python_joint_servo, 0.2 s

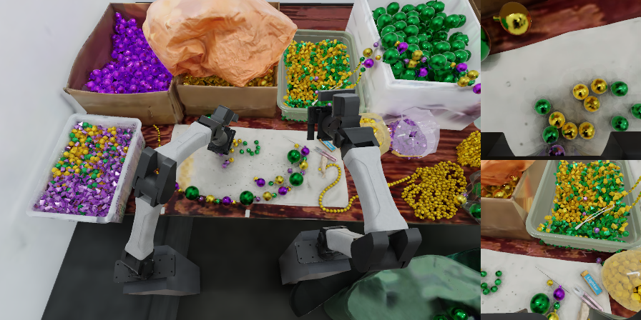R joints -1 71 71 -42 1 0, 331 -310 233, 75 -2 -66, -3 -100 1, 73. L joints -36 132 108 -44 -4 -10, 403 23 20, 33 -16 -93, -42 -91 1, 35. Camera -124 -19 958, 46 -3 -89, -10 -100 -2
right.servo_j([-0.012, 1.238, 1.247, -0.731, 0.015, 0.008])
right.gripper.move(0.073)
left.servo_j([-0.620, 2.310, 1.878, -0.774, -0.064, -0.176])
left.gripper.move(0.035)

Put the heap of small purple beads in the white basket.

left.servo_j([-0.615, 2.314, 1.871, -0.768, -0.059, -0.166])
left.gripper.move(0.037)
